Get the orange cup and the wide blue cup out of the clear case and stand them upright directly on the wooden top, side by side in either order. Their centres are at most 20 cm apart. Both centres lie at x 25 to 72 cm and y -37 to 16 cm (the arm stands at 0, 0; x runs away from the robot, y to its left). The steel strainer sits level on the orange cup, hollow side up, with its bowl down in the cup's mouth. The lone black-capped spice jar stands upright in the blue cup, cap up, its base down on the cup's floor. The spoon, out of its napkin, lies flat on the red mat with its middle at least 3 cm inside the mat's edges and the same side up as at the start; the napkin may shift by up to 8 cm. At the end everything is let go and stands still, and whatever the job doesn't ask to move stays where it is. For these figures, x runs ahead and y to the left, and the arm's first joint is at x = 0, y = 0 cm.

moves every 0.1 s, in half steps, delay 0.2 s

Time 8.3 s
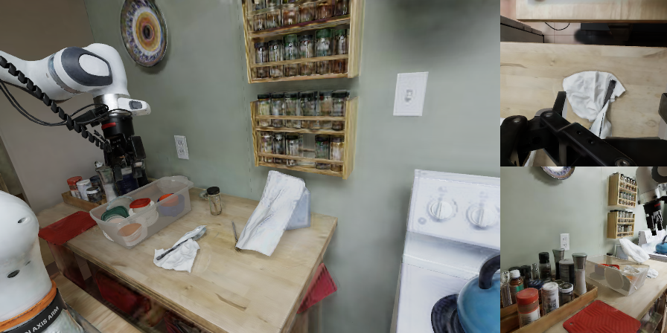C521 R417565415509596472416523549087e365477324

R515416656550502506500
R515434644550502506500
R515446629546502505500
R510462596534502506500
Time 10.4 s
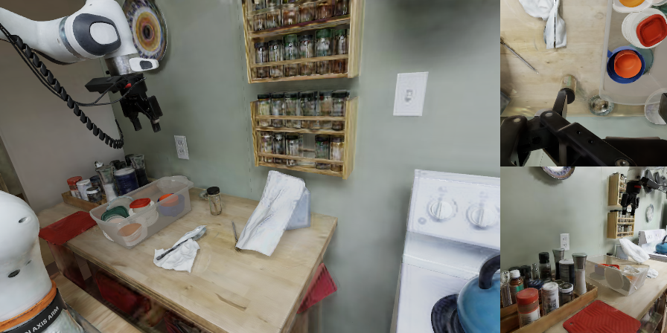C521 R421546451507599512416499554087e370475332

R480572561495512503460
R471604585493520504466
R464628604490524505476
R463638614490526507486
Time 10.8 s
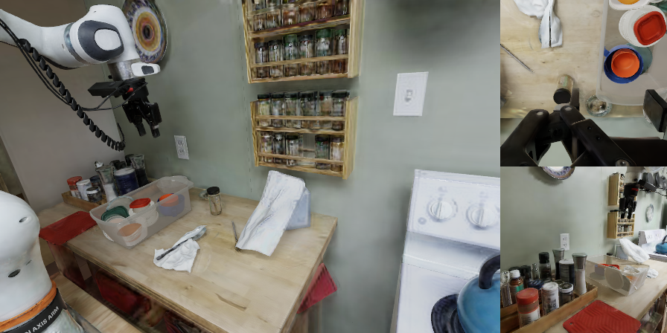C521 R419553457506599512417499556054e373474338

R466636619490528507500
R471632621488528505500
R475632622489528503500
R475632622489528503500
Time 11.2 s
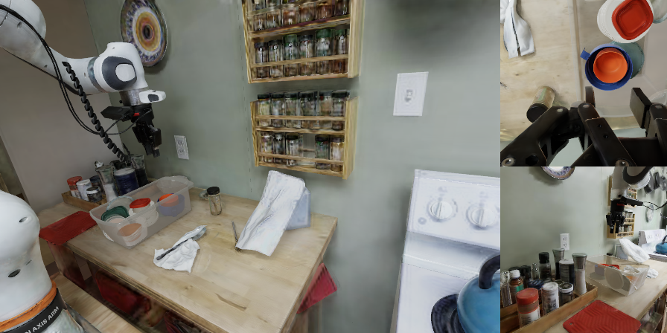C521 R411576474502600506425497567040e383474359

R477642608491524504500
R479652594491522504500
R489644566494516500500
R495632544496510499500
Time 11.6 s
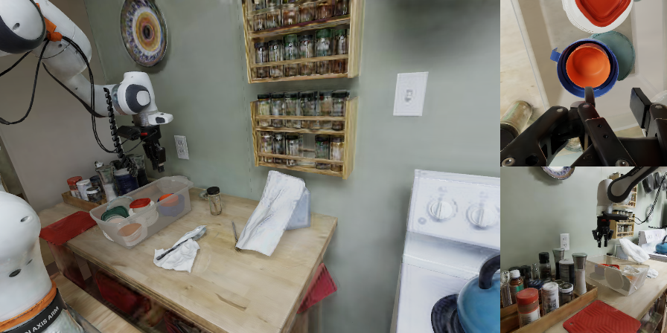C521 R407594487499600502432498573040e392479376

R501596525499506498500
R504564514499504496500
R506528508500504494500
R507506504502504494500
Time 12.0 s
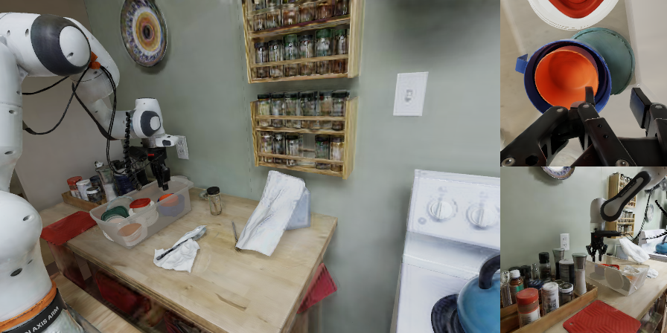C521 R406614492497600500434498575040e398486389

R505494504502504494500
R506490500500504494500
R506492500500504494500
R505492497500504494500
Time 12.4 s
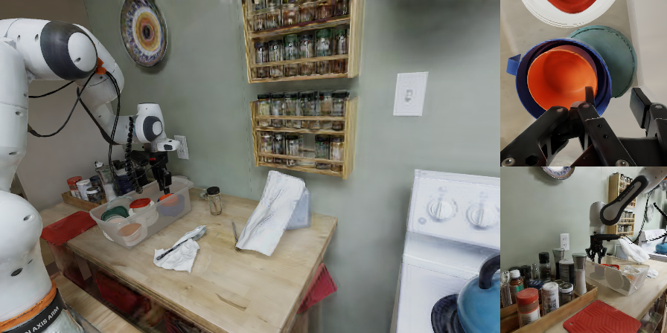C521 R406615493497600500434498575040e399487391

R504494495499504496500
R504494495
R504494495
R504494495
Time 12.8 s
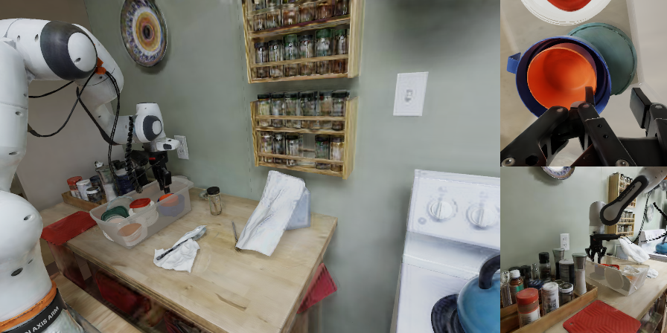C521 R406615493499600501435499576040e399487391

R502496494
R500496494
R498498493
R498500493
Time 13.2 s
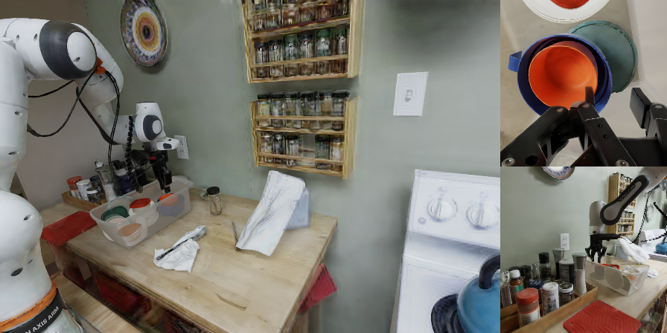C521 R407614493500600501436499577040e399487391

R498502493
R499502496
R499502496
hold
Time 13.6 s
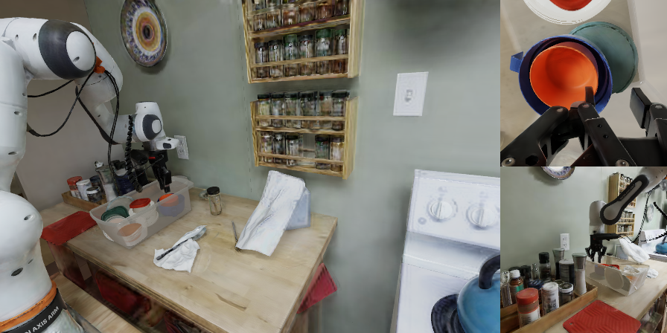C521 R407614493500600500436500577040e398487391

hold
hold
hold
hold
